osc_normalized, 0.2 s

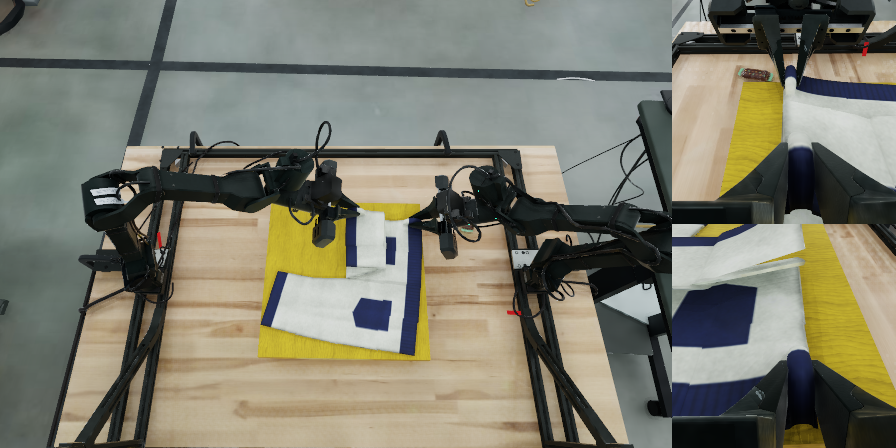R 111 -163 132, 3 90 -44, 100 -4 -2, 12. L 113 -23 186, -2 -88 -47, -100 2 1, 12. Camera -306 15 1041, 41 0 -91, 0 -100 0

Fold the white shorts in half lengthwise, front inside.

[0.002, 0.001, 0.014, -0.001, 0.010, -0.005, 1.00, -0.004, 0.004, 0.023, 0.000, 0.000, 0.000, 1.00]
